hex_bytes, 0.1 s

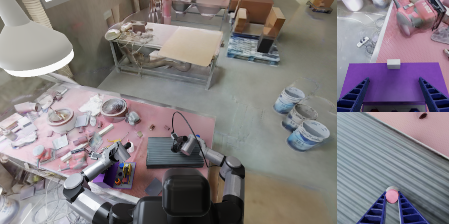R 76 1097 599, -31 85 44, 82 0 57, 20. L -443 1049 432, -67 74 2, 4 0 100, 83. Camera 1234, 1 75 66, 100 -2 0

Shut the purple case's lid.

7EC7FD813800800800F268008008008008008002F9
